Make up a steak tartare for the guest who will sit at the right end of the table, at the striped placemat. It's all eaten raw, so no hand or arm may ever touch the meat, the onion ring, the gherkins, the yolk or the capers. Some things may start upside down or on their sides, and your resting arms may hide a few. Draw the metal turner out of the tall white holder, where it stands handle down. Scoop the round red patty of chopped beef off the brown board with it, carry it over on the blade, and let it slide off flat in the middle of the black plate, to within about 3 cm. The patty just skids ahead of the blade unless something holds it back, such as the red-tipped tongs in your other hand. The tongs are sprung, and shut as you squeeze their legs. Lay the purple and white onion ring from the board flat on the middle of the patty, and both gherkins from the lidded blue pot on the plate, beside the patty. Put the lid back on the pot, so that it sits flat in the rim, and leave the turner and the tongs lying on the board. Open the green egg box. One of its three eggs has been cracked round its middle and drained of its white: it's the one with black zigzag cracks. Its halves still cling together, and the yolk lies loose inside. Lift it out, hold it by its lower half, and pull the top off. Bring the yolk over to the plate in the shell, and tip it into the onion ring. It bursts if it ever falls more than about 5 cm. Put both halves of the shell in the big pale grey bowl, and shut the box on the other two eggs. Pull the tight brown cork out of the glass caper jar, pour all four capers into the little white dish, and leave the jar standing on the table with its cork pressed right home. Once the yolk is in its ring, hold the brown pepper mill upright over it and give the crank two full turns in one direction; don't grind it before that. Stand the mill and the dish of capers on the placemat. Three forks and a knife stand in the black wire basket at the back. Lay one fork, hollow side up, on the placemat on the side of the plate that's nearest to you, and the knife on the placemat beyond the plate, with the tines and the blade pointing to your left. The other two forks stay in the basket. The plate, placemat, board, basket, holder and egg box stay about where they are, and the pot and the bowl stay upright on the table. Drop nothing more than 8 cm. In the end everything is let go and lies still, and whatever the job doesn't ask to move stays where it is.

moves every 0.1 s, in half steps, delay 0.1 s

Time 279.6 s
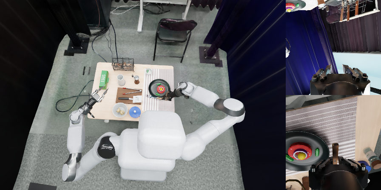C569 R546819363442582501484490402015e633703304 L438749363567482572426479564032e399760220

R539534493508484501490
R523534499504494499490
R513538500
R512542495
R510534499500498500490
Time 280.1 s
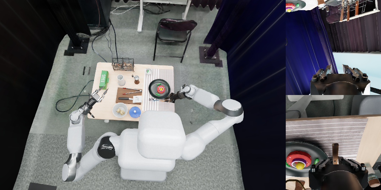C569 R552829361442581500494496400015e633706304 L438749363567482572426479564032e399760220

R510528499
R510522499
R507518499
R506518500
R506518500
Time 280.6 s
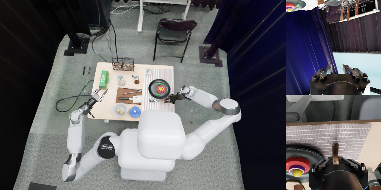C569 R553833361441581500495496400015e632709306 L438749363567482572426479564032e399760220

R506516500
R504516499
R506512500
R507506499
R506504500502500499517e505506493
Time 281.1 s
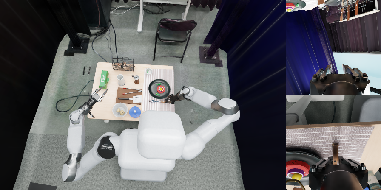C569 R553836361441581500495496400015e632710307 L438749363567482572426479564032e399760220

R504504499502500499517
R502502499500500500514
hold
R504502499
R504502499
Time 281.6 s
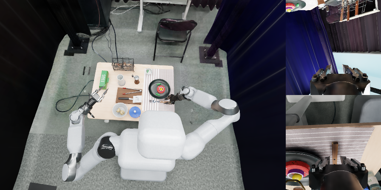C569 R553836361442581500495497400030e632711306 L438749363567482572426479564032e399760220

hold
R504502499
R504502499
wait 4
R508480501
R518458500
R518432508503504500500
R512420511503506503500
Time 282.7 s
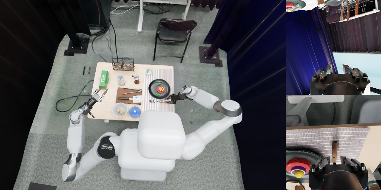C569 R556830362442581501495497400030e634709303 L438749363567482572426479564032e399760220

R479436521508512509500
R449458536515518511500
R449474523512516511500
R449476523510516512500e506516489
R445478531512520511500
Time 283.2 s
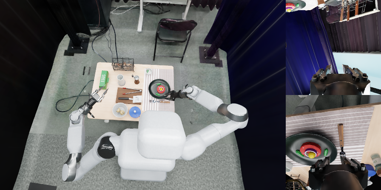C569 R550818369437576516481505402030e638706296 L438749363567482572426479564032e399760220

R447480525511516509500
R446480523510514512500
R442478531513518512500
R447482525511516509500
R445482522509516511500
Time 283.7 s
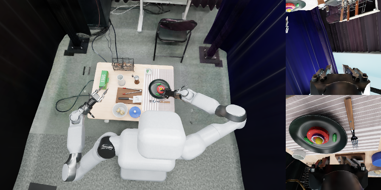C569 R536812379435566537462514409030e638711297 L438749363567482572426479564032e399760220

R441478530513520512500
R446480520512514511500e491528513
R446482520510514512500e487532516
R444478533513520512500
R445482522509514511500
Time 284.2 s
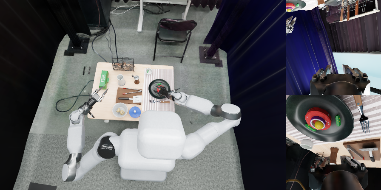C569 R524807388438554557444520420030e634717302 L438749363567482572426479564032e399760220

R445480522509514511500
R445478534513520512500
R446482523510516512500
R449484523509516511500
R445478531513520512500
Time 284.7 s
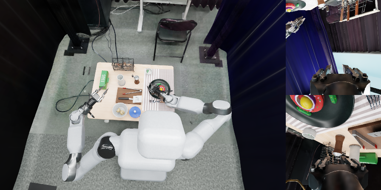C569 R511802396443541571430522432030e626726311 L438749363567482572426479564032e399760220

R448482526512516511500e460550527
R453486528511516509500e456552525
R450480538512520511500
R450480528512516511500
R454482529512518511500
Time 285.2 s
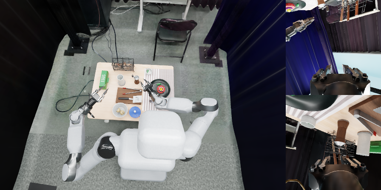C569 R499797403452528583419522446030e614737318 L438749363567482572426479564032e399760220

R449482536512520511500
R451482529511516509500
R457484532512518511500
R456484535512520511500
R455486531511516509500
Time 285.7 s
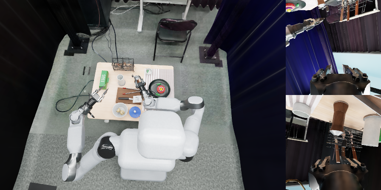C569 R487792411465514592409518462030e597748325 L438749363567482572426479564032e399760220

R479490521507510505500
R485494516504510505500e468526496
R480490517505510506500e462530496
R476494512504508505500
R486494515504508502500
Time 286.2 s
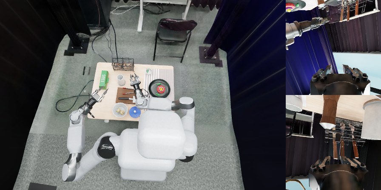C569 R480789416474506596405515473030e583755326 L438749363567482572426479564032e399760220

R489494512504506502500
R489494509503506503500
R489496509503506503500
R487494509504504505500e479520491
R492496509503504503500e480522489
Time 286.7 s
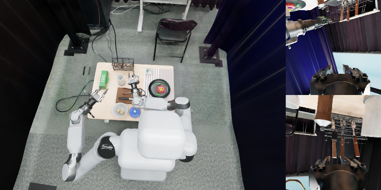C569 R476787419478502598403513478030e577757326 L438749363567482572426479564032e399760220

R497500505
R497498503
hold
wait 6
R494500521
R488498542501498502500
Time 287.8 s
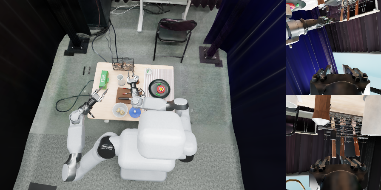C569 R475788421479502598403513479030e574759325 L438749363567482572426479564032e399760220

R494496551501496502500
R499496548
R499496538
R494496529501498502500
R498498525e495506497
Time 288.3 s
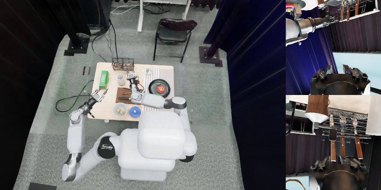C569 R472787431475502597404512475030e571758327 L438749363567482572426479564032e399760220

R504496517e499508496
R501500510
R496502511
R497500515
R499498517
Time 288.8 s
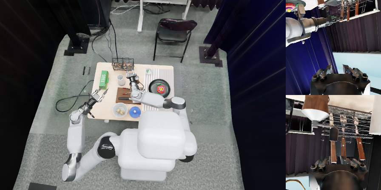C569 R472788434476502597404512476030e569759326 L438749363567482572426479564032e399760220

R497496515
R501496510
R501498504500500500469
R501498502500500500469
R503496503500500500481
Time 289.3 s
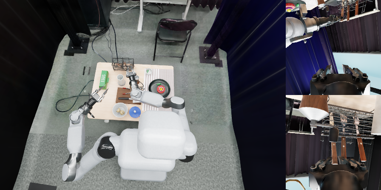C569 R472787436476502597404512476017e568758327 L438749363567482572426479564032e399760220

R503496503500500500485
R501496502500500500485
R501496502500500500485
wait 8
R499490508492500499490 L515522514494500502500
R500478518483500499490 L529542528487498506500
R498466523480500501490 L539550533484498506507
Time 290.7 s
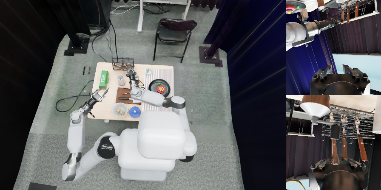C569 R472786438476507597404512475015e569757328 L440753366566486573425480564032e399760221

R496464522480500501490 L543550531485500507507
R494464521482500500490 L542552533485500507505
R497454508489500499490 L542550533484498506506
R497444497494498500490 L542550533484498506505
R498442491496498501490 L543548531485500505500e477492538
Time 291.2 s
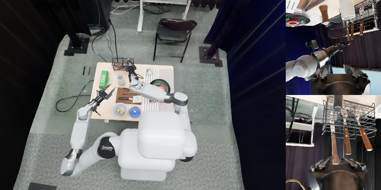C569 R472777442476522595404508474015e571749332 L449767375565501576425485564042e395760227

R500438487 L542550533487500506505e477494541
R497438481 L540554531484498509500
R496438480 L539552533484498506500
R500438482 L542548533485500505505
R500436482498500501490 L540552534484498506500
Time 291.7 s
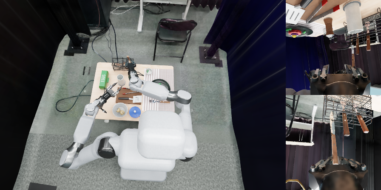C569 R472762438476523594404507473015e574744334 L458780383563515576424490564048e392761238

R500438482 L540550534485498507500
R514454485494506508490 L540550534485498507505
R531474489489510515490 L539552535484498506500e505518554
R535482491487510516490e518490500 L540550534485498505500e509520556
R536492493485512516490e517490501 L539550533485498507505
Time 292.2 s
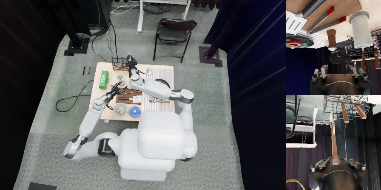C569 R478751435479529593402497479015e577741335 L469796393559532574423495563056e394768252

R537492497485512516490 L540552534485498507500
R536496498485512516490 L540548537485498505500
R538502499485512516490 L539550535484498506505
R536504495485512516490 L537550537485496507500
R539506496485512516490 L537550537487496506500
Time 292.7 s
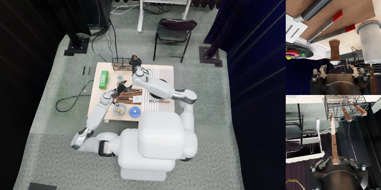C569 R487750434484539591402482490015e581741334 L477808401555545571421499562062e399773264

R544510496481514521490e523494496 L524530522491500502500e504498541
R556516497478518524490e529492496 L507508508e484484522
R560514499480518523490 L494502502
R556520497478518524490
R557536496476518524490
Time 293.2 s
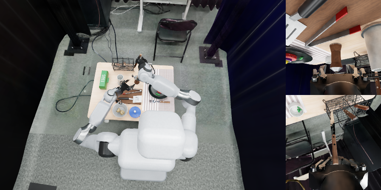C569 R500753433487552584408463509015e586741332 L481813404553550569421500561064e401774271

R556542497476518524490e531504487
R560548499476518524490e536500487
R562544499477518522490
R561546497477520522490 Le488490505
R561550497477520522490 Le488488505
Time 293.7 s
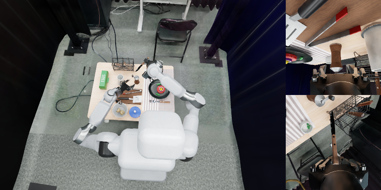C569 R515765432486568572423447535015e594744328 L481813404553549569421501561064e400774271

R560550499476520524490e532502482
R561550497476520524490e537496484
R561544500477518522490
R560548499477518522490
R540534500486512512490
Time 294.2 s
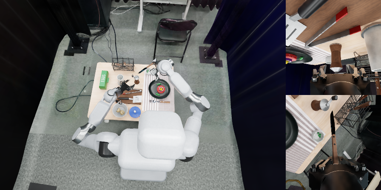C569 R528775430481578560441442556015e601745324 L481813404553550569421500561064e399773272

R536536498485512513490
R541544496480514520490e527496485
R544540499485514513490e529488488
R543540500486512512490 Le491492505
R539548496482512519490 Le491490505
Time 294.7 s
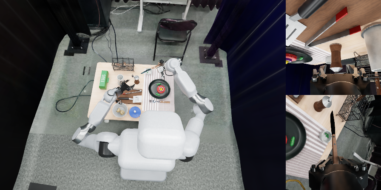C569 R537784430475583550457444570015e606746320 L481813404553549569421501561064e399773272

R546546498485514513490
R540546497485512513490
R537552497482512519490e515500490
R544552499483514514490e515496490
R546556498485514510490
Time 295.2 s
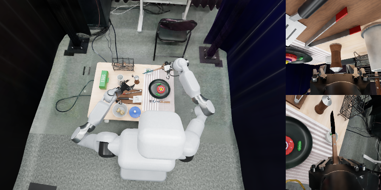C569 R547795429468585542472449582015e608748317 L481813404553550569421500561064e398772272

R537560497485512516490
R541564496482512516490
R544562496483514514490
R539564496482514516490
R540568494482512516490
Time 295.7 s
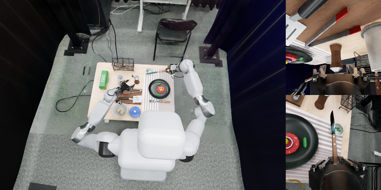C569 R557808429460585534488458590015e609750316 L481813404553550569421500561064e398771272

R540568494483512514490e493502504 Le493492504
R540570494483514514490e491502505 Le491490505
R537568494485512513490
R521540497492506507490
R511534498496504501490
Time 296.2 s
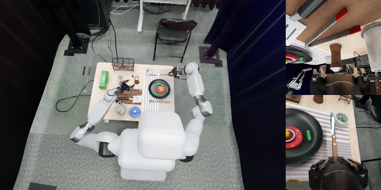C569 R565823427452583528501469595015e606751317 L481813404553550569421500561064e397770273

R502538499
R503542497
R505540493496500501490
R503532495
R503526497
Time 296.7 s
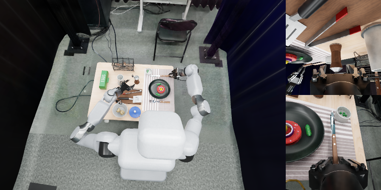C569 R566831427451583527503471596015e603752319 L481813404553550569421500561064e397770273

R502518499
R500518497
R500518497
R499520496
R502520496
